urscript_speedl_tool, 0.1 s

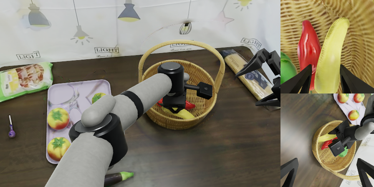R 275 581 417, -68 73 2, -60 -58 55, 89. L 115 785 495, 13 99 -1, -15 1 -99, 42. Camera 842, 0 82 57, 100 0 0

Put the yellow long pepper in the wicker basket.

speedl(in_tool([0.000, 0.000, 0.000, 0.00, 0.00, 0.00]), a=5) # right
rq_move(2) # right
speedl(in_tool([-0.013, -0.007, 0.002, 0.05, 0.01, -0.04]), a=5) # left
rq_move(136) # left
